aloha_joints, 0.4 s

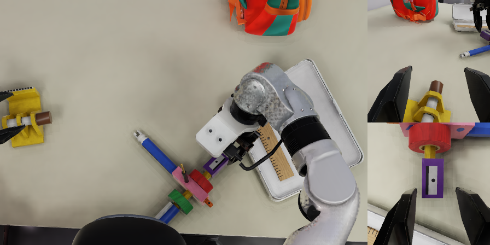R joints -81 -44 75 38 25 -27 92, 266 -96 42, -43 29 -85, 65 76 -7, 37. L joints -31 57 16 40 -31 1 -92, 292 246 118, 43 -88 -17, -90 -44 1, 51. Camera 60 -42 913, 28 2 -96, 6 -100 0
[-0.534, 0.992, 0.278, 0.695, -0.538, 0.011, -1.599, 0.63, -1.421, -0.770, 1.312, 0.664, 0.444, -0.465, 1.602, 0.45]

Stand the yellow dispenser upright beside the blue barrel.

[-0.915, 1.312, -0.479, 0.879, -0.612, -0.139, -1.604, 0.57, -1.596, -0.837, 1.552, 0.627, 0.668, -0.481, 1.604, 0.47]
